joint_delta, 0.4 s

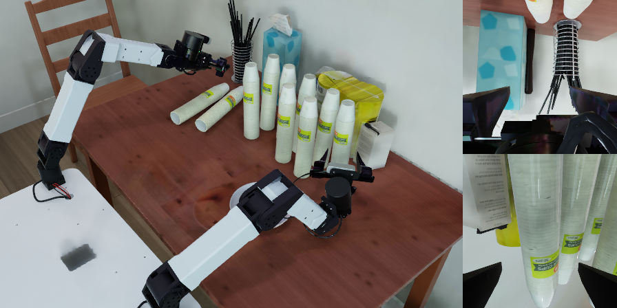R joints -8 156 104 70 -45 12, 647 -246 135, 74 64 22, -65 76 1, 80. L joints -6 123 99 -1 -14 -9, 625 297 197, 89 18 -42, -21 98 -3, 77. Camera -237 -854 988, 48 60 -64, 78 -62 0

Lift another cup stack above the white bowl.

R509348319494451486501 L487538582332490449501
